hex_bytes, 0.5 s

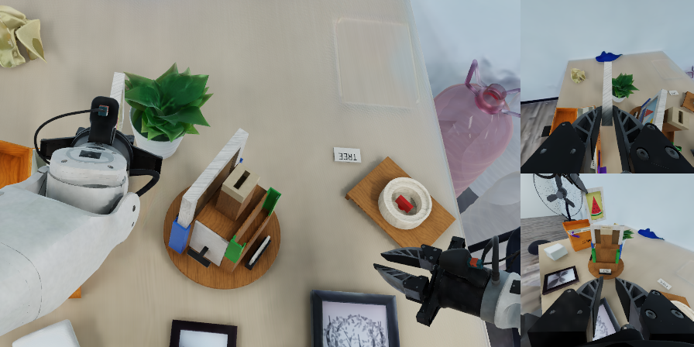R 377 938 364, -75 51 43, 49 -1 87, 19. L -53 829 478, 3 69 73, 100 2 -6, 15. Camera 1170, 17 87 47, 98 -19 0

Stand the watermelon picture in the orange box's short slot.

800800800800800800BF05F65868A49147E26AFFFF
